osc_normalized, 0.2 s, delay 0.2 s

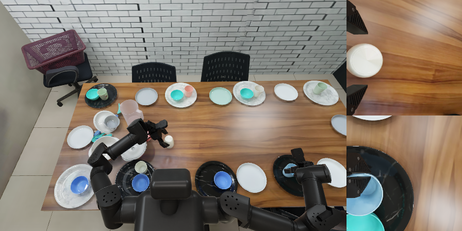R 251 -741 82, 28 -6 -96, 13 -99 10, 6. L 491 24 66, 7 -49 -87, -99 -14 0, 90. Camera -89 -24 1273, 55 0 -84, -1 -100 -1

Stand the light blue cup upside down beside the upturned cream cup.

[0.004, 0.000, 0.069, 0.000, 0.000, 0.000, 1.00, 0.001, 0.002, 0.027, 0.000, 0.000, 0.000, -0.68]
